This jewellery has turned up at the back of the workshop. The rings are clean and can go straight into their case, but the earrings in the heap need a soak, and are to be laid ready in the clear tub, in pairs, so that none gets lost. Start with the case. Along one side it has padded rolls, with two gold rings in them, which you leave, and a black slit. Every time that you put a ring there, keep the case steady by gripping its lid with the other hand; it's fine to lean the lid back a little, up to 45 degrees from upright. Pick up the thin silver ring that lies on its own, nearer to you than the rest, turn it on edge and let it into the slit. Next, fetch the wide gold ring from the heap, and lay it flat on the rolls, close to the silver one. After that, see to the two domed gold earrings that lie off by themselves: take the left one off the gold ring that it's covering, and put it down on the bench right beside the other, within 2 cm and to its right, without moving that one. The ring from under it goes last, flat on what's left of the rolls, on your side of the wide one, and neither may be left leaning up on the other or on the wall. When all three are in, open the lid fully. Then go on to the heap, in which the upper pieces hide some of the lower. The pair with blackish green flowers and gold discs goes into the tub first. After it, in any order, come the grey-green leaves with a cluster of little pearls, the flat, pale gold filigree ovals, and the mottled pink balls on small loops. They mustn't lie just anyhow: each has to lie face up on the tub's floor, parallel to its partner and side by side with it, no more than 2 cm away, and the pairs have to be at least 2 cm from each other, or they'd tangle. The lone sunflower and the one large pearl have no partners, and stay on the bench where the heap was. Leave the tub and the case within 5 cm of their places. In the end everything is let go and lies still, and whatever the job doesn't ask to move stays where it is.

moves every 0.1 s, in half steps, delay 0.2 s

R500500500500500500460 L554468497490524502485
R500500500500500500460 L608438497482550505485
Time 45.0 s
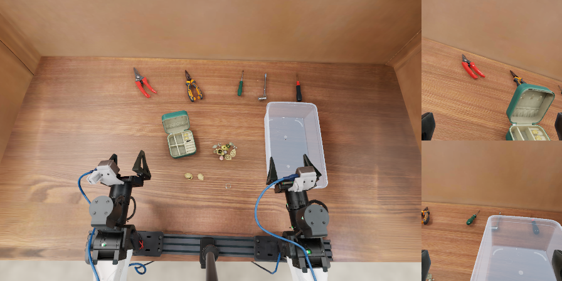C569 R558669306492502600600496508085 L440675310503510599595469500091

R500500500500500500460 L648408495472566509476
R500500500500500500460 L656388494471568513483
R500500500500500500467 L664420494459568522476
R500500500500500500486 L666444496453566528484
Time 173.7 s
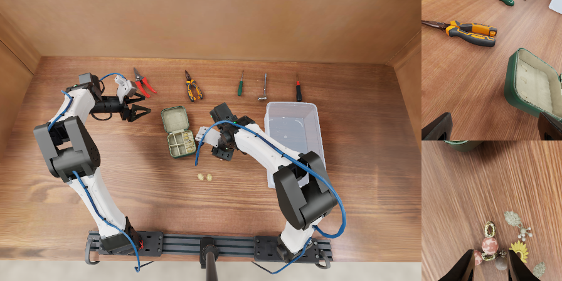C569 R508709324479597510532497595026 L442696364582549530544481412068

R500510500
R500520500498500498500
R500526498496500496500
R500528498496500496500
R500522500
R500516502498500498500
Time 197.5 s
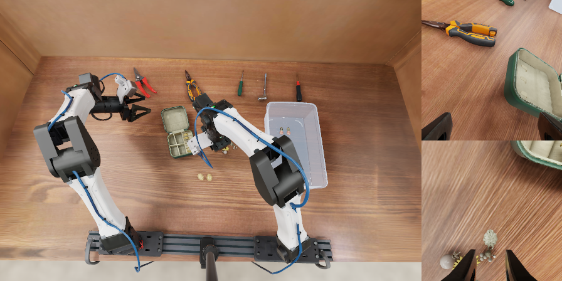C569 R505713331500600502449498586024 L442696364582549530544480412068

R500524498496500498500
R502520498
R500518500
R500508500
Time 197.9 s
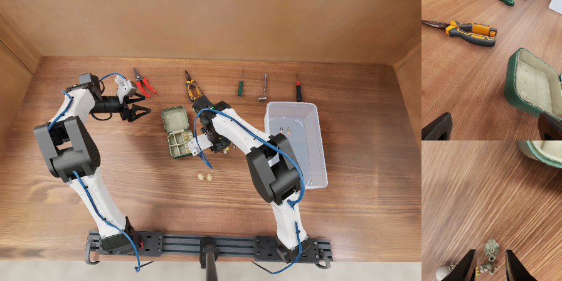C569 R505716330501600500449500586024 L442696364582549530544480412068

R498504502
R498504502
R498504502
R498504502
R500504500
R502504500
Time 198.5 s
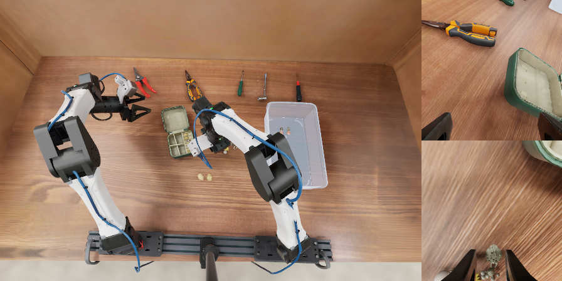C569 R505717331501600500449500586024 L442696364582549530544480412068

R502504498
R502504498
R502504498
R502504498
R502502498
R502502498
R502502498
R502502498
R502502498
R502502498
R502502498
R502502498
R502502498
R502502498
hold
R502502498
R502502498500500500495
R502502498500500500495
R502502498500500500494
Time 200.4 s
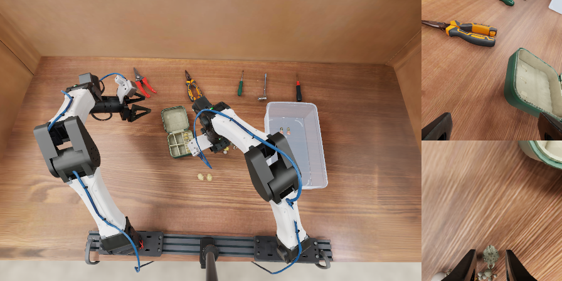C569 R505717331501600500449500586023 L442696364582549530544480412068

R502502500500500500494
R500502500500500500494
R500502500500500500494
R500502502502500500494
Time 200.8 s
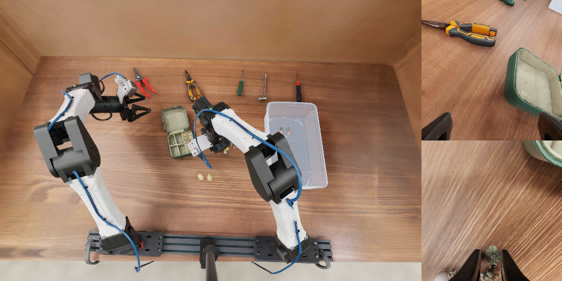C569 R505717330501600500449501586015 L442696364582549530544480412068

R498502502502500500495
hold
hold
R498502502502500502507
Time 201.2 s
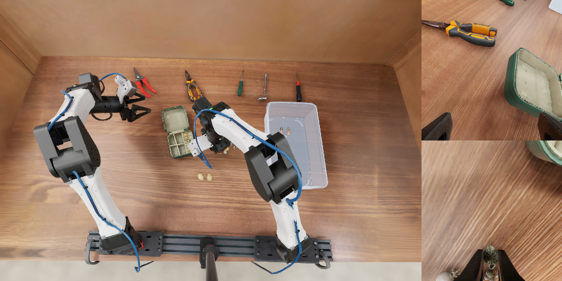C569 R505717330501600499449501586013 L442696364582549530544480412068

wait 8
R496494502
R494486502504500504500
R492474504506500506500
R492460504508500506500
R492446506510500508500
R492432506514500509500
R524392507514528509500
R558356507512556509500
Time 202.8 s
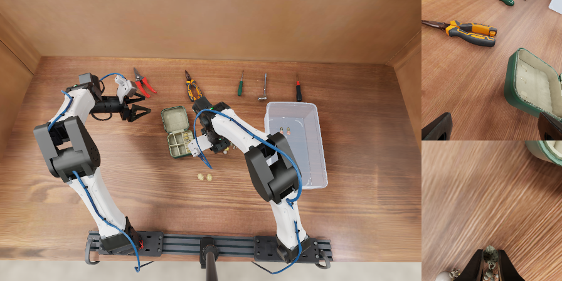C569 R505716330501600500449500586013 L442696364582549530544480412068

R593346512513584511500
R617352526515600513500
R633374526513610511500
R639392517511612511500
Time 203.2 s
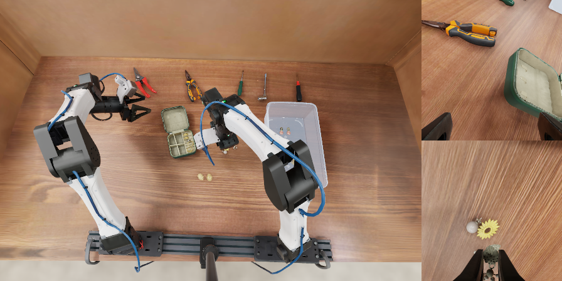C569 R517699331499600503478497597013 L442696364582549530544480412068

R643408515513618511500
R647418509513624511500
R646444501511636511500
R644468493509648514500
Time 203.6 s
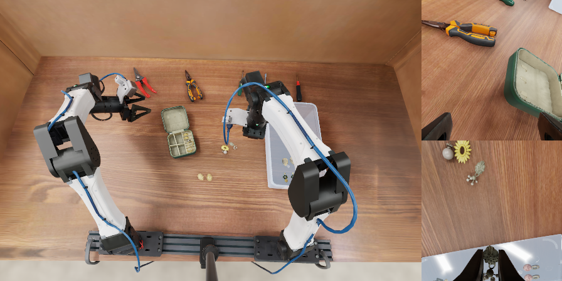C569 R545687334500600507543494590013 L442696364582549530544480412068

R634502491509654514500
R626522498511656513500
R606554497511628511500
R592580496510602510500
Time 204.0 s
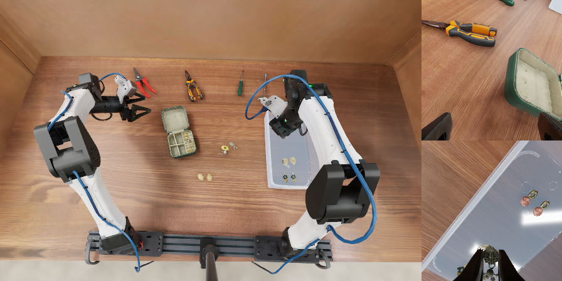C569 R565691334501600508589495545013 L442696364582549530544480412068

R560590495502566508500
R534594496492540506500
R514578495488522507500
R506558490486514505500
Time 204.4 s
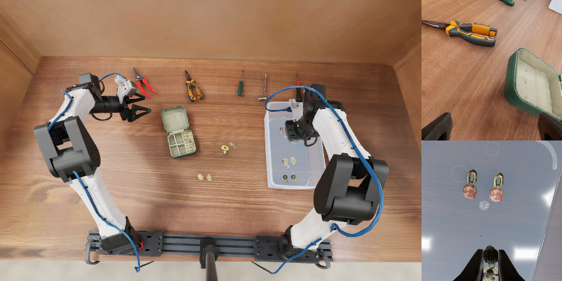C569 R577706335503599511600497506013 L442696364582549530544480412068

R506530492492510504500
R506516498496508502500
R506504500500508502500
R506500500500508502500
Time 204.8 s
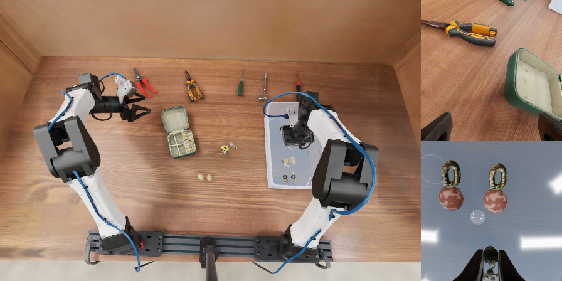C569 R577716333501600504600498504013 L442696364582549530544480412068

R506496500502508502500
R506494500502508502500
R506494500500508502500
R506494500500508502500
R506494500502506502500
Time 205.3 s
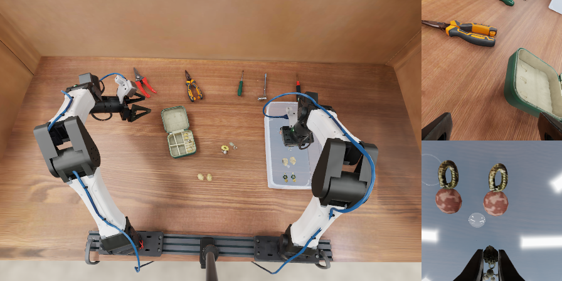C569 R577716333501600503600498503013 L442696364582549530544480412068

R504494500
R504496500
R502496500
R502496500
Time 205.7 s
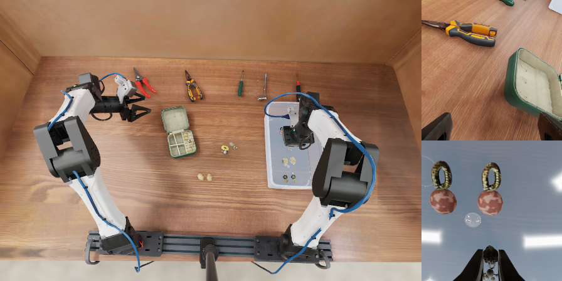C569 R577716333501600504600499500013 L442696364582549530544480412068

R500496500
R500496500
R500496500
R500496500
R500496500
R500496500
R500496500
R500496502
R500496502
R500496502
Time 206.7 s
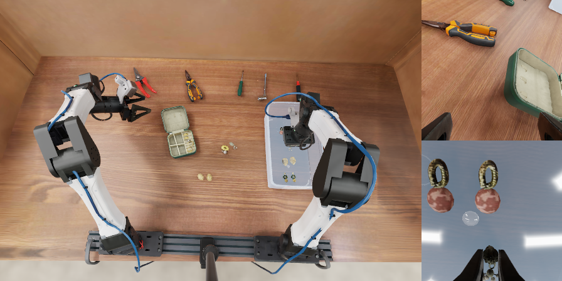C569 R578716333501600503600499500013 L442696364582549530544480412068

R500496502
R500496502
R500496502
R500496502
R500496502500500500514
R500498502500500500508
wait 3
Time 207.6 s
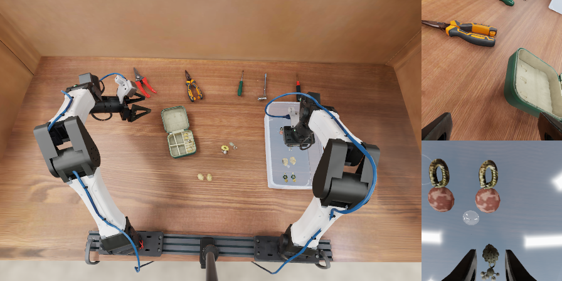C569 R578716333501600504600499500022 L442696364582549530544480412068

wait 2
R500482504504500500500
R500466504506500500500
R500438506514500497500
R500418508518500497500
R484386509516496497500
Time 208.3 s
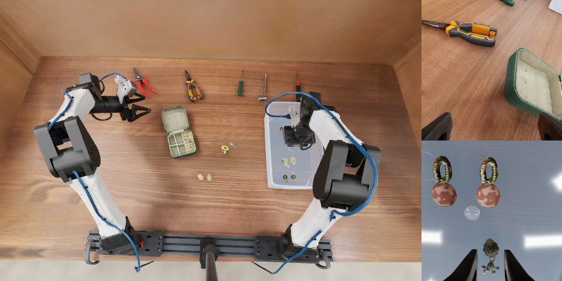C569 R578710332501600507600499500022 L442696364582549530544480412068

R470364507508492498500
R431368519508474498500
R391380529510458498500
R357426521506440498500
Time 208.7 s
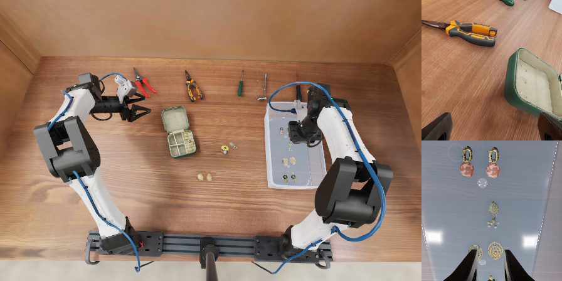C569 R574692331501600507600499504022 L442696364582549530544480412068

R347462515502430496500
R348512509500426496500
R352550511498426494500
R364594509494428494500
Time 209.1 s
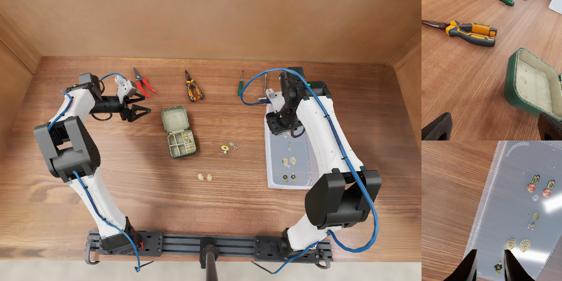C569 R546682333498599511591497542022 L442696364582549530544480412068

R372624502490430490500
R397632491488438491500
R419630484485448489500
R453608484486464491500
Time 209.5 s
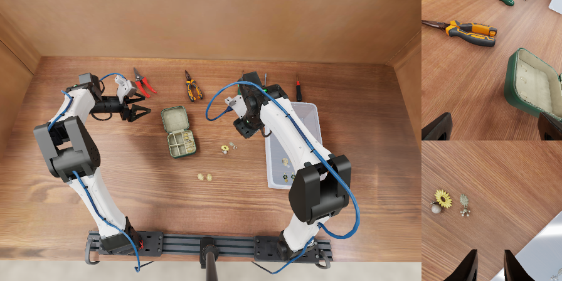C569 R527694335496599511573496568022 L442696364582549530544480412068

R475592485488478493500
R491574486488488493500
R497562484488492493500
R497552486490494494500
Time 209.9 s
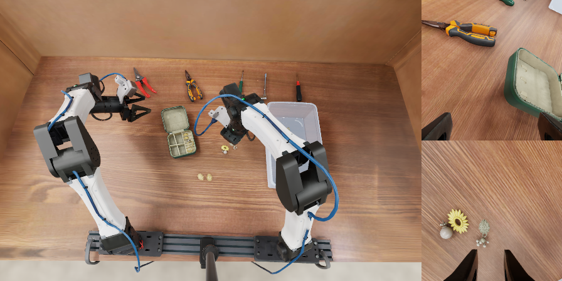C569 R522705335496600508564496577022 L442696364582549530544480412068

R495544486492494494500
R497542486492494494500
R497540484490494494500
R497540484490494494500
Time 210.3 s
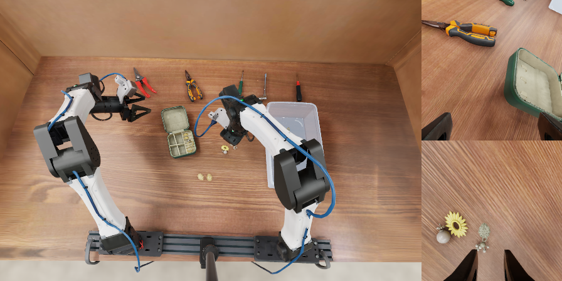C569 R522706335496600508563496577022 L442696364582549530544480412068

R497540486492496494500
R497534486492496496500
R498520490496498496500
R498506498
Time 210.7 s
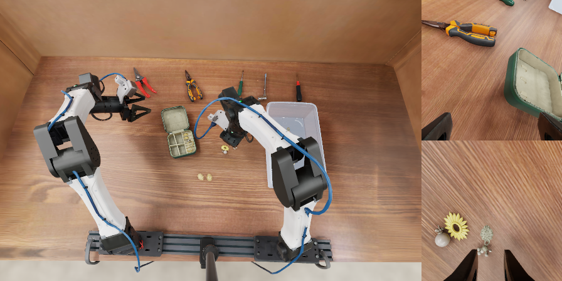C569 R521710333498600504562498578022 L442696364582549530544480412068

hold
hold
hold
hold
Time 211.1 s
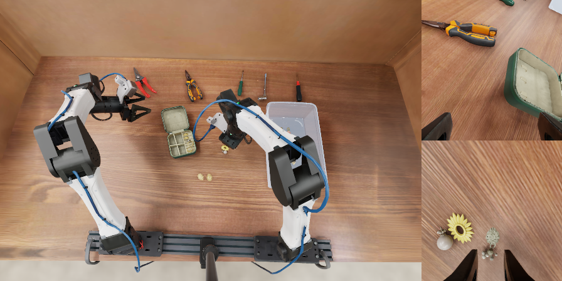C569 R521711333499600504561498579022 L442696364582549530544480412068

R500510502498504500500
R500520504498508500500
R500526504496508500500
R502522502496510500500
R502518500496508500500
R502514502498508500500
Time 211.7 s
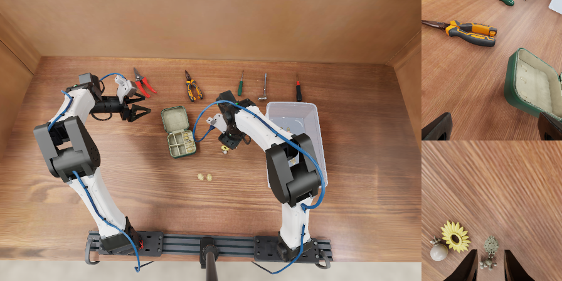C569 R521715333500600502562499578022 L442696364582549530544480412068

R502510502498506500500
R502508502
R502504502
hold
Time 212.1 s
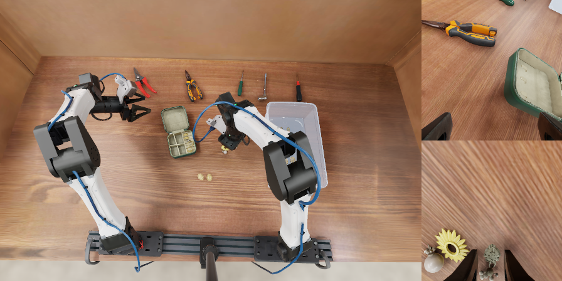C569 R521717333500600501563499578022 L442696364582549530544480412068

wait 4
R502502502
R502502502
R502502502500506500495
R502504502500506500495
R502502504500506500494
R504502504500506500494
R504502506500504500494
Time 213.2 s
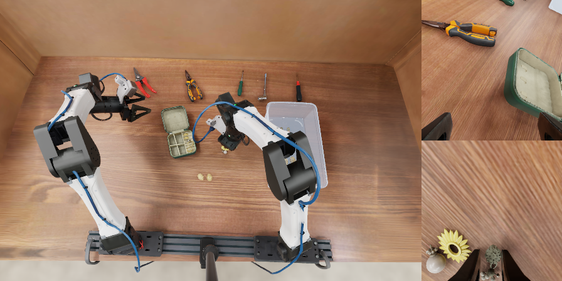C569 R521717333500600500563500578016 L442696364582549530544480412068

R506502508502506500495
R506502508
R506502508
R506502508502506498507
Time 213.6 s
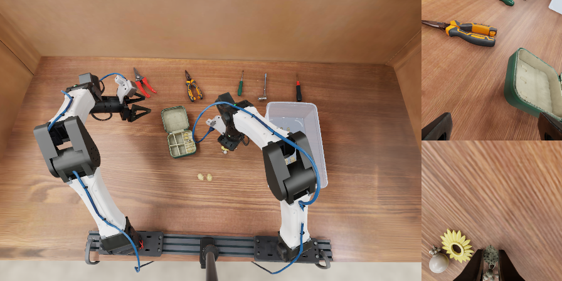C569 R520717333499600500563500578013 L442696364582549530544480412068

R506502508
R506502506
R506502506
R506502506
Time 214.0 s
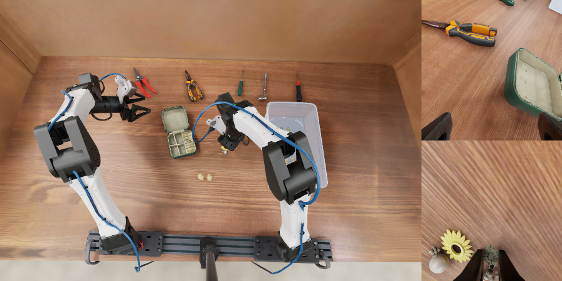C569 R520717333500600500564500577013 L442696364582549530544480412068

R504502506
R504502506
R504502506
R504494508504502500500
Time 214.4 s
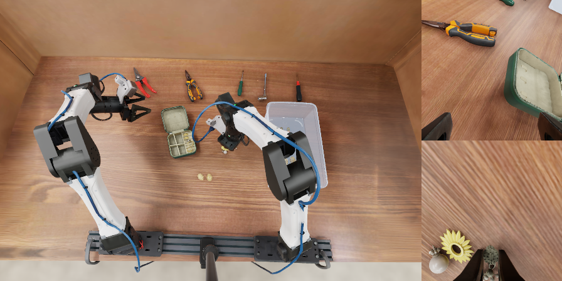C569 R521717333500600500564500577013 L442696364582549530544480412068

R504486510
R504474510508502502500
R503460512510502504500
R503446512512502503500
R503432512514502505500
R521388511514512507500
R542348508514524507500
R571330519516540509500
R588328534523550511500
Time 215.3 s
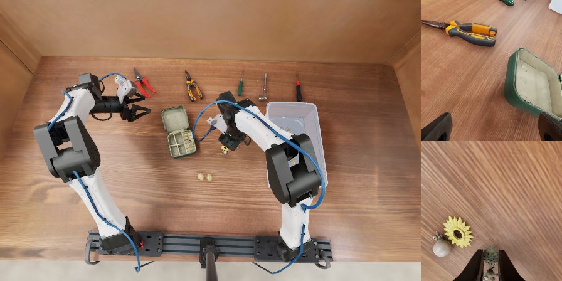C569 R526707331501600499568500573013 L442696364582549530544480412068

R608350529522560509500
R619372518518564509500
R633404510516572507500
R639428507518576507500
